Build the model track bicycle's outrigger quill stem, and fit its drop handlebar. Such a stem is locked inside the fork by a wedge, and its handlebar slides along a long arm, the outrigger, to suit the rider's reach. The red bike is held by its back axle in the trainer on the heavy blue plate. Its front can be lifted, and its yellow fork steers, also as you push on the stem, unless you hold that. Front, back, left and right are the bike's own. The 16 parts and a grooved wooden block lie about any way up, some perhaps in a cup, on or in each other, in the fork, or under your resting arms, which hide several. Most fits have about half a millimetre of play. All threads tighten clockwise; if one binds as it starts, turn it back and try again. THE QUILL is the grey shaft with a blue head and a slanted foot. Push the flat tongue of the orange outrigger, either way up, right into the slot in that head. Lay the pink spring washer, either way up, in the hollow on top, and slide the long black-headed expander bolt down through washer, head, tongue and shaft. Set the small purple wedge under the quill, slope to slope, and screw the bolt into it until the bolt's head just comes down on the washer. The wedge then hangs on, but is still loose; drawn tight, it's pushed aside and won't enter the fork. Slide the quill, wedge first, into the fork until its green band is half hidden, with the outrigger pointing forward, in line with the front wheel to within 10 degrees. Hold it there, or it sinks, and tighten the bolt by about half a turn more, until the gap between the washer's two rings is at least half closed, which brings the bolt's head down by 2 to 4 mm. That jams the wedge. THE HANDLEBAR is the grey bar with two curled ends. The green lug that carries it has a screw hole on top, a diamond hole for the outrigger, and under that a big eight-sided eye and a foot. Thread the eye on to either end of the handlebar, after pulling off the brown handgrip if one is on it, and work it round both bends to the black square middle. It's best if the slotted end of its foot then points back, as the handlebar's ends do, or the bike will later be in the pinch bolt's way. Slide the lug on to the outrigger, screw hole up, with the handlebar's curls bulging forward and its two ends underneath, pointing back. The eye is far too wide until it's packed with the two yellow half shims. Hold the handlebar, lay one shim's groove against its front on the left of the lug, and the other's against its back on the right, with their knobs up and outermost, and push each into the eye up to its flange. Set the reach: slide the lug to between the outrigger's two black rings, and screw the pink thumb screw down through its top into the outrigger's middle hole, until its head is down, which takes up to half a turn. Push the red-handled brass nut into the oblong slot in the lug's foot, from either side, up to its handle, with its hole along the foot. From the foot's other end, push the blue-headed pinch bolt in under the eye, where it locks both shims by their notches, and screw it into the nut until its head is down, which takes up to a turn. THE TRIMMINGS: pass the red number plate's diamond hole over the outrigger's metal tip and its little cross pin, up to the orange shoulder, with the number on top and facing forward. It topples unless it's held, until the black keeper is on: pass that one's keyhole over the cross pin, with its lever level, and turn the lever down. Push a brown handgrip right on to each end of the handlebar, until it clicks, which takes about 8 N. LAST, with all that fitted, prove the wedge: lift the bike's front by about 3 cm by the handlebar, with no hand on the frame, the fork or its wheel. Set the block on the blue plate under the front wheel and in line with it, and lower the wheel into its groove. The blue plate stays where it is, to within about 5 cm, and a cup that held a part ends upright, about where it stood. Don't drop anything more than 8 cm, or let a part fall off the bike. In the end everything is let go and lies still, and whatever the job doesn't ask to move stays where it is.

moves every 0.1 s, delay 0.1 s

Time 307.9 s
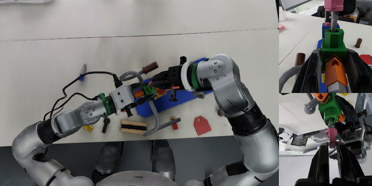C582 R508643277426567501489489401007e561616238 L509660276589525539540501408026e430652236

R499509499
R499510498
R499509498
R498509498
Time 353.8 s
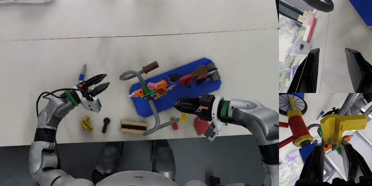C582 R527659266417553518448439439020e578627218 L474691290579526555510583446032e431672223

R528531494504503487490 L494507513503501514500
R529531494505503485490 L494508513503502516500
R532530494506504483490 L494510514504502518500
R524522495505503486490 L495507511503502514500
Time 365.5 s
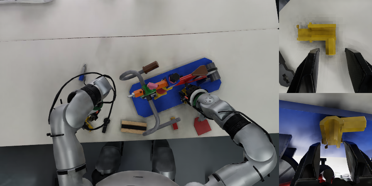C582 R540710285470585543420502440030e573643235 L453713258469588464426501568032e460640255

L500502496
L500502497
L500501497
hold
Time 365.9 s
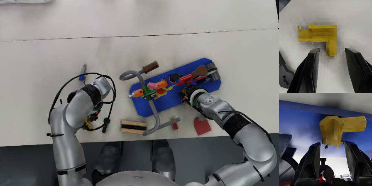C582 R540710285470585543420502440030e573643235 L453713257469588464426502567032e459640255

hold
hold
L501500500500500500468
L501500500500500500468
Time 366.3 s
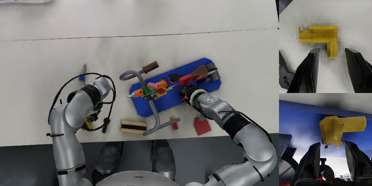C582 R540710285470585543420502440030e573643235 L453713257469588463426502567025e459640255

L500500500500500500483
L500500500500500500489
L500500500500500500489
L500500500500500500489
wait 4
R502496499 L500495500
R503493497 L500489500
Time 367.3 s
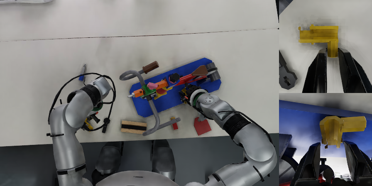C582 R541710285470585543420502440030e573642235 L453713257469588463426502567012e459639255

R504489494 L500480503501499500490
R504487491 L500473505502499499490
R506481488 L498475515508496496490
R507477485 L495481524513494493490
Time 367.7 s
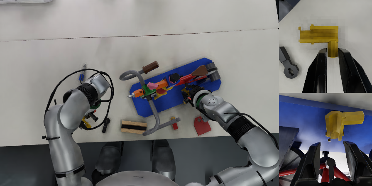C582 R543705284471585544420503441030e575639232 L452706259470589465425500566012e457635254

R508472481 L493484531518494492490
R508470478 L493483535520495492490
R504481483 L497488524513498495490
R499494490 L496486525513498496490
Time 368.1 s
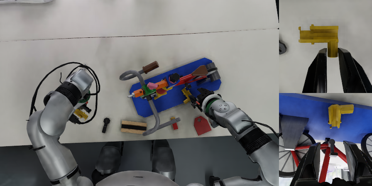C582 R547695279471584545419504441030e578634225 L449700268481596480419496558012e451628251

R497502495 L494482529516497495490
R500501498 L492476536521497494490
L493475537522498494490
R500501498 L495473537523499494490
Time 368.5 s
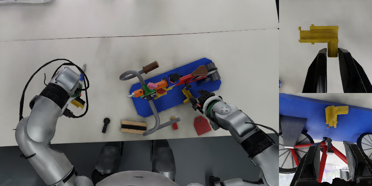C582 R547694277470585544420503440030e578633223 L446693278489599501415490552012e446624247

L496472537523500495490
L500480526515501497490
L502478526515502497490
L503473529518502496490
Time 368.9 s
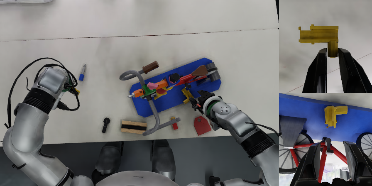C582 R547694277470585544420502440030e578633223 L444687286492598518414484548012e442622243

L504477526515502496490
L507476525515503495490
L510471528517503494490
L510474525515503495490
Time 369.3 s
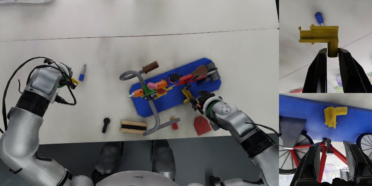C582 R547694277470585543420502441030e578633223 L444680294498594534413481546012e440620241

L513473524515504494490
L517468526516505493490
L517470523515505493490
L520470521514506492490
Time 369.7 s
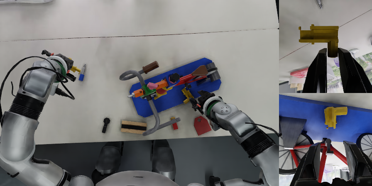C582 R547694277470585543420502441030e578633223 L447672301506587549413480545012e439619239

L525467520514507490490
L522469517512506491490
L525468515512507489490
L530465514512508487490
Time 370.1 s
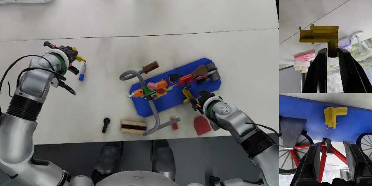C582 R547694277470585543420502441030e578633223 L453664306517580558414483548012e439619239

L527468512511507488490
L529467509510508488490
L534466507510510486490
L529469506509509488490
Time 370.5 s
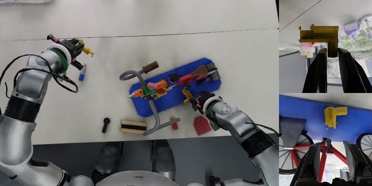C582 R547694277470585543420502441030e578633223 L461656309531571563416489553012e439618238

L532469503508510488490
L536468500507512487490
L533471499506511489490
L536475496505513490490
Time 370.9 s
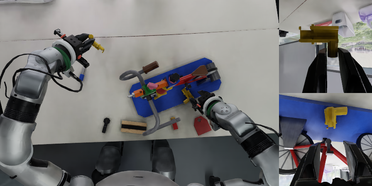C582 R547694277470585543420502441030e578633223 L470649310546562563421496561012e440618239

L541478493504515491490
L539480493504514492490
L538489490502514495490
L540496487501515497490
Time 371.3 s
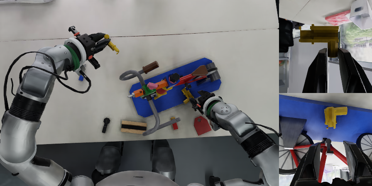C582 R547694277470585543420502441030e578633223 L481645308560557557431500572012e442617240

L541501486500515499490
L539506485499515501490
L535510485498513503490
L532511485499512504490
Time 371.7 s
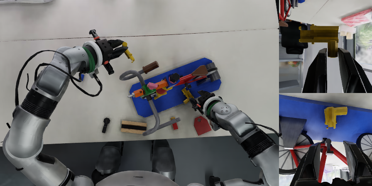C582 R547694277470585543420502441030e578633223 L494649303567560544444502583012e445617243

L523506490500509503490
L518504491501507502490
L516504492501507502490
L516504492501507502490
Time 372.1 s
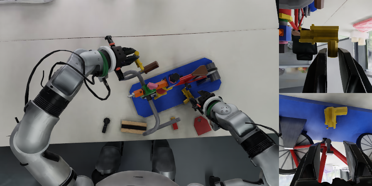C582 R547694277470585543420502441030e578633223 L500654299567565535452502588012e448617245

L514503494501506502490
L512501495501504501490
L510500496501504501490
L510500496501504501490
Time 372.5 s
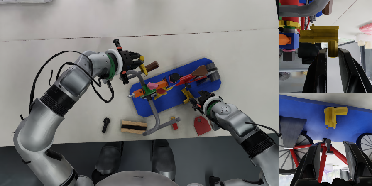C582 R547694277470585543420502441030e578633223 L504657296567568531457501590012e450618246

L509500496501504501490
L509500496501503500490e501504503
L508499497e501504503
L507496498
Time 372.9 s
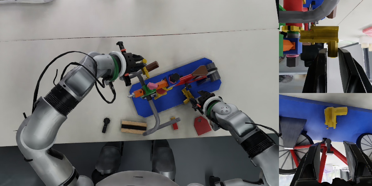C582 R547694277470585543420502441030e578633223 L505659295566570528460501592012e451618246

L506492499502502499490
L505493499
L505493500
L505492501
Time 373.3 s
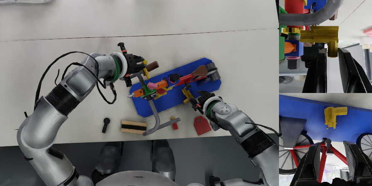C582 R547694277470585543420502441030e578633223 L506660295566570528460500592012e451619247

L504493500
L503495500
L502498500
hold
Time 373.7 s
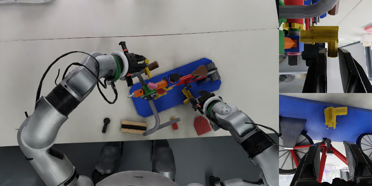C582 R547694277470585543420502441030e578633223 L507658295567569528461500592012e451618247

R513493500500505499493
R526486500499510498493
R531482499499512498500
R534475494497515500500
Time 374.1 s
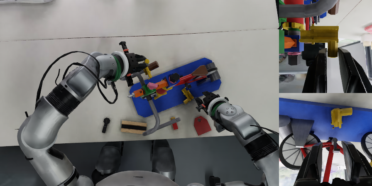C582 R553690276476586545415504448024e579631219 L507658295567569528461500592012e451618247

R537469488496518502500
R519465480493514508500
R498467474491508514500
R478473475490501517500
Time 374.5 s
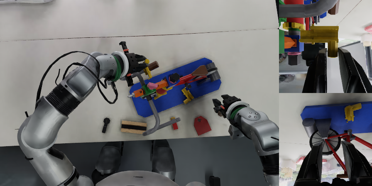C582 R562680272479587545407497462024e580629212 L507658295567569528461500592012e451618247

R470478477491497518500
R476487485494496513500
R474487487495495514500
R470486487495494516500
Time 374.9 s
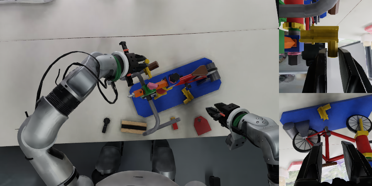C582 R553673265462585537411477462024e580628210 L507658295567569528461500592012e451618247

R466484488495494520500
R467484490496495521500
R472486497497499522500
R477489503498503522500
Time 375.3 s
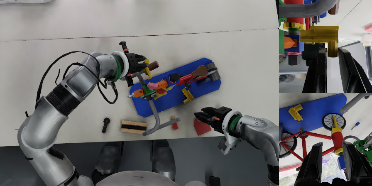C582 R543668261442576530421457457024e580628210 L507658295567569528461500592012e451618247

R484494510497506522500
R487497515497508521500
R485502516495508521500
R480504515493507521500
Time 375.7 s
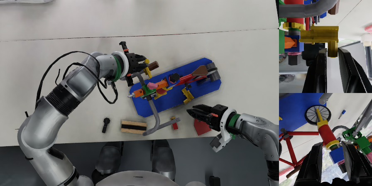C582 R537666264428561532431437464024e580629211 L507658295567569528461500592012e451618247

R474504511490503520500
R470502507489501519500
R469500503488498517500
R473499500489498514500
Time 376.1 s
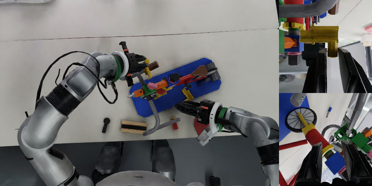C582 R527668267416547527447420474024e579630217 L507658295567569528461500592012e451618247

R477498499491497512500
R487498500494499508500
R489498499495499506500e500507506
R489497499495499505500e500507505
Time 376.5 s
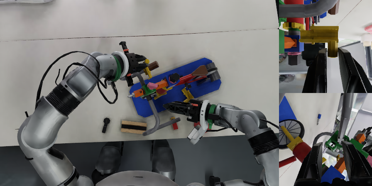C582 R520668266410539520457412481024e578632223 L507658295567569528461500592012e451618247

R487494498497498506500
R488491500499498505500
R490496499497498505500
R490497498496498505500
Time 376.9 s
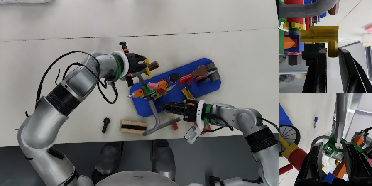C582 R516668265408535516462409483024e578634224 L507658295567569528461500592012e451618247

R491497498496498505500
R493497499497499504500
R495498500498500503500
R498499500
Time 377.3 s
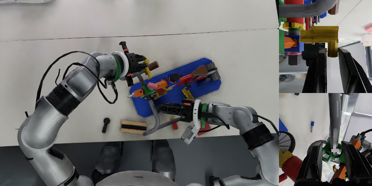C582 R514667264406532513466407485024e577635226 L507658295567569528461500592012e451618247

hold
hold
hold
hold
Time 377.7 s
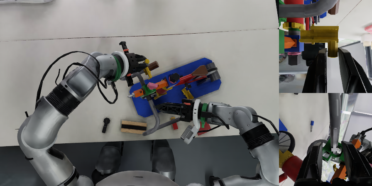C582 R514667265406532514466407486024e577635226 L507658295567569528461500592012e451618247

hold
hold
hold
R493500502
R488500503501499500500
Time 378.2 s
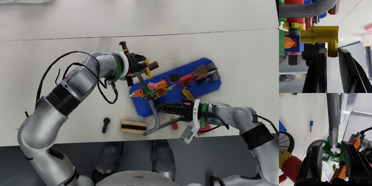C582 R513667265406531514467406486024e577635226 L507658295567569528461500592012e451618247

R487501504
R492500503502499500500
R494500503
R494500502
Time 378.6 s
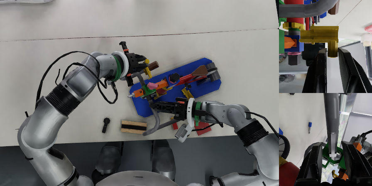C582 R509668265406530512468406486024e576636229 L507658295567569528461500592012e451618247

R493501502
R494501502
R494501502
R494501502
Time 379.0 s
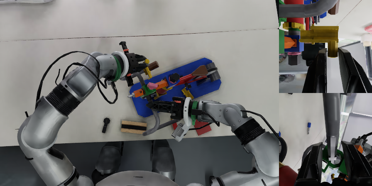C582 R507668266405530512468406485024e576636230 L507658295567569528461500592012e451618247

R496501501
R498501500
hold
hold
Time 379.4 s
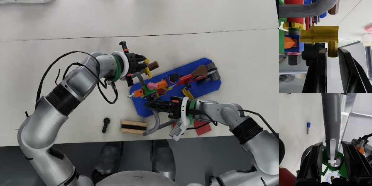C582 R506668266405530512468406485024e575637231 L507658295567569528461500592012e451618247

hold
R500500500500500499476
R500500500500500499476
R500499500500500500490
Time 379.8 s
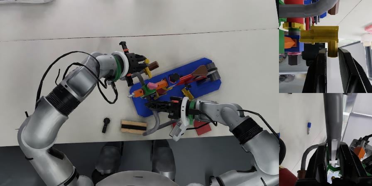C582 R506669266406531513468407485012e575637231 L507658295567569528461500592012e451618247

R500499500501500500490
R500499500501500500489
hold
hold
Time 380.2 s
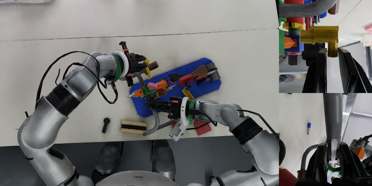C582 R506669266406531512468407485012e575637231 L507658295567569528461500592012e451618247

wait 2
R499497502498500504490
R499494502496499509490
R498494504494499514490
R499496505493500515490
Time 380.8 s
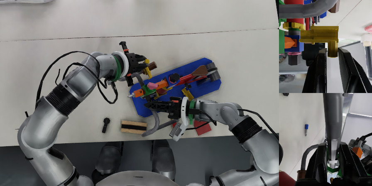C582 R505667266404525511474404487012e575638232 L507658295567569528461500592012e451618247

R498497506493501516490
R499497506493501516490
R499497506493501516490
R499497505494500515490
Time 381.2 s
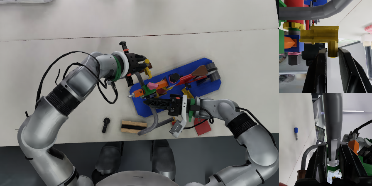C582 R504666268401507510493400495012e574642234 L507658295567569528461500592012e451618247

R499497505494500515490
R500497505493500516490
R500497506493501516490
R500497506493501516490
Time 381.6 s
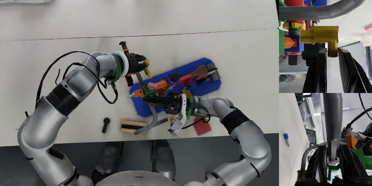C582 R504666269401489510511401503012e571647237 L507658295567569528461500592012e451618247

R500497504496501510490
R501497502498500505490
R501498501
hold
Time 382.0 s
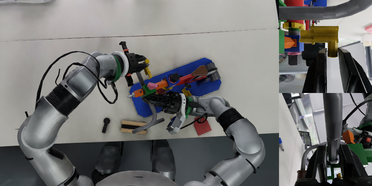C582 R504665270403479512522403508012e570650238 L507658295567569528461500592012e451618247

hold
hold
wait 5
R499499499
R498499499500500501490
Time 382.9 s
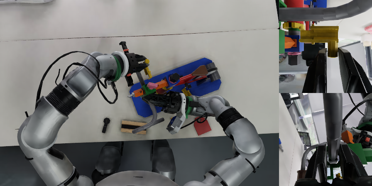C582 R504665270403478511523403508012e570650239 L507658295567569528461500592012e451618247

hold
hold
hold
hold
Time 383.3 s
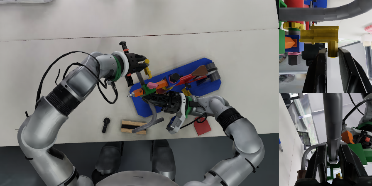C582 R503665270403478512523403508012e570650239 L507658295567569528461500592012e451618247

hold
hold
hold
L500503496
L500505493500500501490
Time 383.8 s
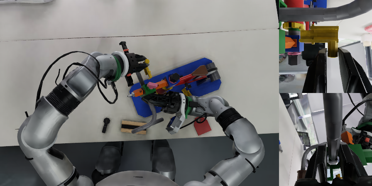C582 R503665270403478512523403508012e570650239 L507658295567569528461499592012e451619247

L501507491
L502506492
L501505492
L500504492
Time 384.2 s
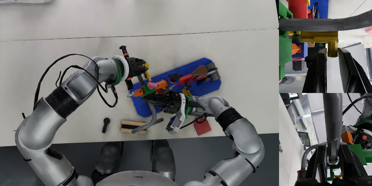C582 R503665270403478512523403508012e570650239 L507660292566570528462499592012e450619246

L500504492
L501503494
L501501496
L501500498
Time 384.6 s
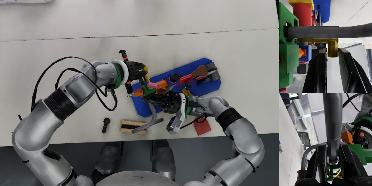C582 R503665270403478512523403508012e570650239 L506662290566570528462499592012e448619246

hold
hold
L498499498500501500490
L496498497499502500490
L495498497
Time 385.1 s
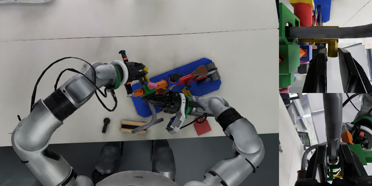C582 R503665270403478512523403508012e570650239 L506662290566570527462500593012e447619245

L494498497
L493498498
L494499497
L496500498
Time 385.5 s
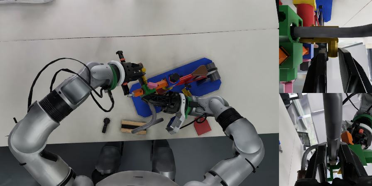C582 R503665270403477511524403508012e570650239 L504661289567569527463500593012e446619244

L497500499
L498500500
L498499500
L498499500
L498500500
